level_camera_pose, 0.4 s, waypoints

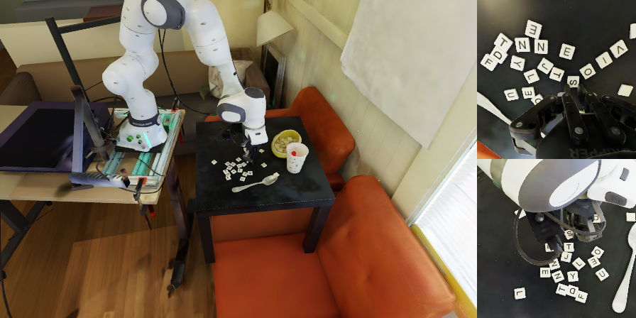R 58 874 868, 0 100 0, 48 0 88, 17. Camera 888, 0 70 71, 100 0 0
R514719467500600500548500588017

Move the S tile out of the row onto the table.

R503710472500600500527500596000
